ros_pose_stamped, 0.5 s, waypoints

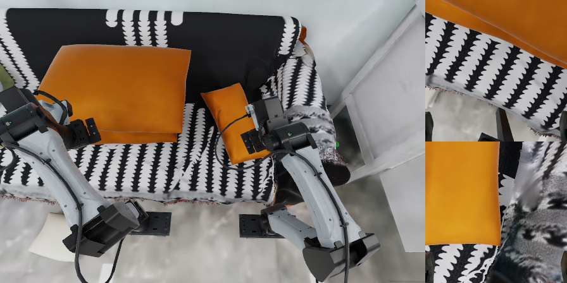R 257 -186 234, 55 -11 -83, 32 -89 33, 98. L 190 367 279, 37 13 -92, 42 -91 4, 98. Camera -93 -15 849, 46 -1 -89, 2 -100 2
right_pose: {position: {x: 0.2573, y: -0.1865, z: 0.2344}, orientation: {x: 0.934, y: 0.206, z: 0.268, w: 0.116}}
right_gripper: {position: 0.0982}
left_pose: {position: {x: 0.1904, y: 0.3670, z: 0.2790}, orientation: {x: -0.956, y: -0.214, z: -0.199, w: 0.026}}
left_gripper: {position: 0.0982}

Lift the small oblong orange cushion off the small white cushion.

right_pose: {position: {x: 0.2287, y: -0.1077, z: 0.1390}, orientation: {x: 0.792, y: 0.390, z: 0.361, w: 0.301}}
left_pose: {position: {x: 0.0485, y: 0.4430, z: 0.2335}, orientation: {x: -0.880, y: -0.452, z: -0.138, w: 0.049}}
